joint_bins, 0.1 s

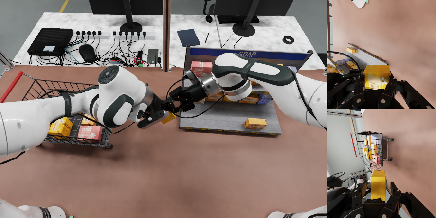R joints 26 12 8 -111 71 119 -14, 439 -6 324, -26 83 -49, -5 -52 -85, 68. L joints -23 1 -28 -121 -21 149 130, 403 2 319, 13 -48 -87, -21 84 -50, 58. Camera -6 10 1011, 54 1 -84, 2 -100 0

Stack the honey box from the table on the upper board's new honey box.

128 128 128 128 128 128 128 81 128 127 128 127 128 127 128 50
